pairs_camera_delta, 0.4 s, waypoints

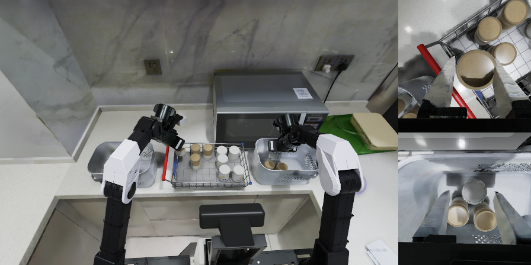R 354 77 889, 2 29 96, 100 3 -3, 61. L -86 44 823, 35 26 90, 79 43 -43, 46. Camera 835, -1 -69 -73

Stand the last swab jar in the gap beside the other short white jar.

R: position x=+4 y=+11 z=+14 rotation rx=-1.3 ry=+1.0 rz=+0.5 grip=-1 | L: position x=+6 y=+3 z=+9 rotation rx=+0.0 ry=+1.4 rz=+1.5 grip=-16
